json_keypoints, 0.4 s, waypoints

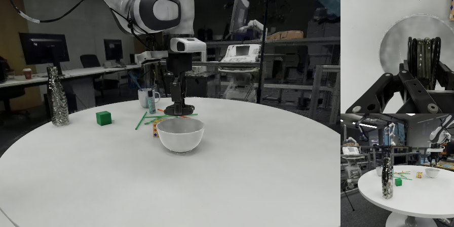R 604 -186 135, 0 0 -100, 92 39 0, 42. Camera 58 -562 314, 77 58 -28, 60 -80 -3
{"arm": {"points": [604.2, -185.4, 255.1, 575.7, -197.9, 135.1, 633.0, -173.3, 135.2]}}

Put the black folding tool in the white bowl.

{"arm": {"points": [608.1, -186.1, 215.9, 598.0, -190.8, 95.9, 618.3, -182.1, 95.9]}}
